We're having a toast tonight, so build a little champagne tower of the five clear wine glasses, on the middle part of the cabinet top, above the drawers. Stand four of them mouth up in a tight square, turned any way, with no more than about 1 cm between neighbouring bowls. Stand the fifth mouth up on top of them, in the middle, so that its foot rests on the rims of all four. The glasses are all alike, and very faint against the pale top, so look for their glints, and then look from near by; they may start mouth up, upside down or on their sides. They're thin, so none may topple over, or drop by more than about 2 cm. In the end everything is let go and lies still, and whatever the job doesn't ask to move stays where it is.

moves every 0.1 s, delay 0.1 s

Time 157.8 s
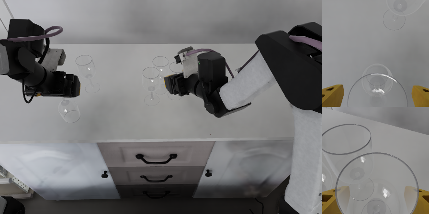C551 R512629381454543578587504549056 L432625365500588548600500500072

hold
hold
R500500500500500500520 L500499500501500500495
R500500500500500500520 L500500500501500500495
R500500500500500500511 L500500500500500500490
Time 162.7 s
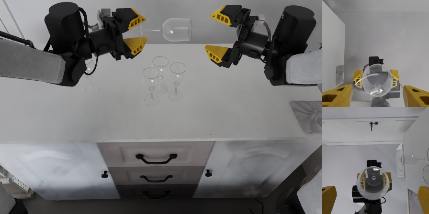C551 R534581375411501546498600494085 L494582383586502551500400503053

R491501501 L501503499
R492501502 L500503499
R495503503 L500502500
R499503503
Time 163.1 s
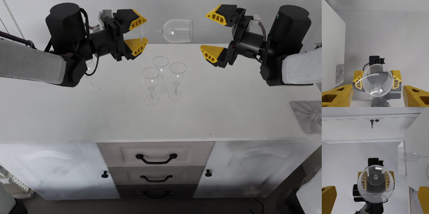C551 R531580375411500545497600494085 L494582383586502551501400504053

R501503503
R501503503
R501503503
R501503503
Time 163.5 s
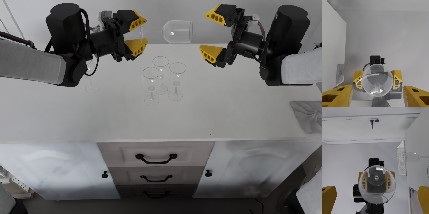C551 R531580375411500545497600494085 L494583383586503551501400504053

R501502502
hold
hold
hold
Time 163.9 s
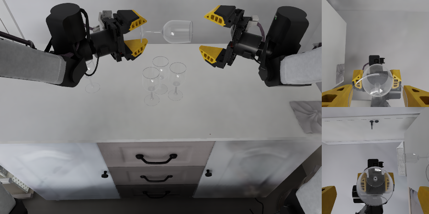C551 R531581375411500546497600494085 L494583383586503551501400504053

R488499501500499501500
R476498501500497501500
R478499500499497501500
R479499499499499501495
R481499500499501501495
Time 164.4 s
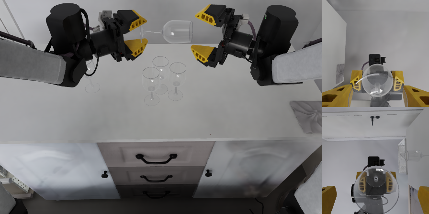C551 R524581375410499543497600495083 L494583383586503551501400504053

R479499501499501501494
R486500501
R490500502499501501490
R491500502499501501492
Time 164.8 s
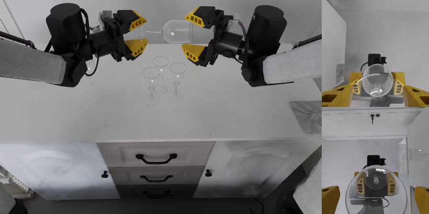C551 R519580375410499543497600495074 L494583383586503551501400504053

R489500501
R489500500
R490499500
R491499501
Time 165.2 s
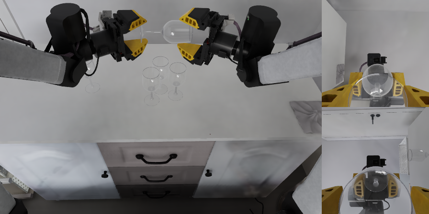C551 R515581375410499543497600495070 L494583383586503551501400504053

R491499501
R493500501
R496501500
R498501500
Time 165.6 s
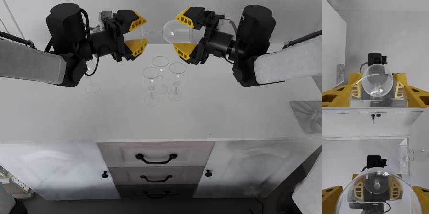C551 R513580375410499543496600496070 L494583383586503551501400504053

hold
hold
hold
hold
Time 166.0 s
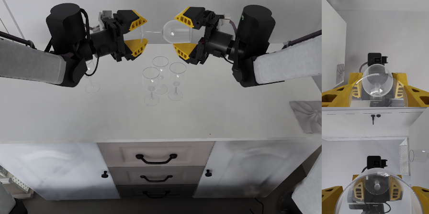C551 R513580376410499543496600495070 L494583383586503551501400504053

hold
hold
hold
R500501500499500500495
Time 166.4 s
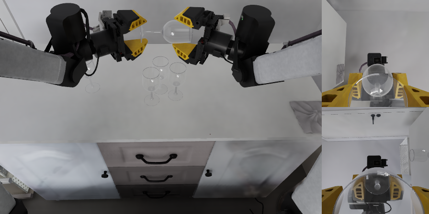C551 R513580375410499543496600495070 L494583383586503551501400504053

R500501500500500500495
R500501500500500499490
R500501500500500499490
R500500500500500500490
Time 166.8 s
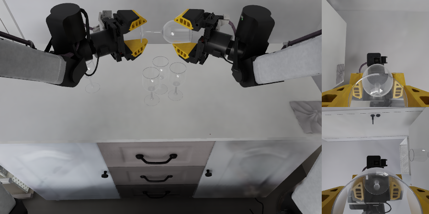C551 R513581376410499543496600493057 L494583383586503551501400504053

R500498500501500500490
R500499500501500500490
R500499500501500500495
R500499500501500500495
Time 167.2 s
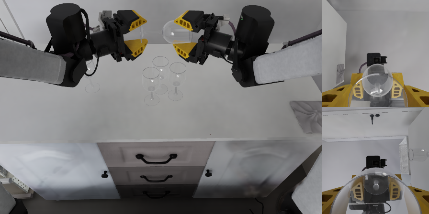C551 R513581376410499543496600493056 L494583383586503551501400504053

R500499500501500500495 L500499500500500499527
R500499500501500500505 L500499500500500499527
L500501500500500500515
L500503499
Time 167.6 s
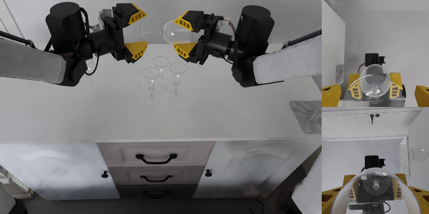C551 R513581376410499543496600493056 L494582383586502551501400503079

L500503499
L500503499
R507499500500500498500 L485503499
R514499500501500497500 L470503498
R516497499501499497500 L468503497
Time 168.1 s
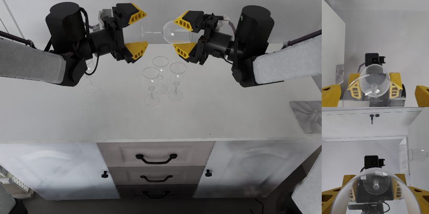C551 R513582376410502543498600492056 L490582384586502552501400503079

R520489498504498491500 L465506497500501506500
R522484495505496485500 L470507494501504512500
R522471492513494481500 L473506495505506518500
R521458491520492480500 L476497500512507521500
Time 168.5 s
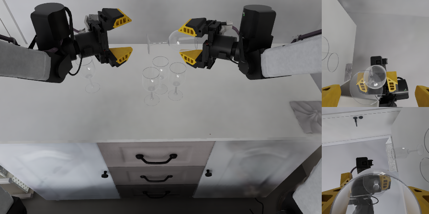C551 R518586376411522540515597482056 L481591385585519549513402515079

R521457491522491479500 L478490503518509523500
R522462492522491478500 L479489503520509523500
R522466493521491478500 L478490505521510524500
R523468495521492477500 L478494506519510525500
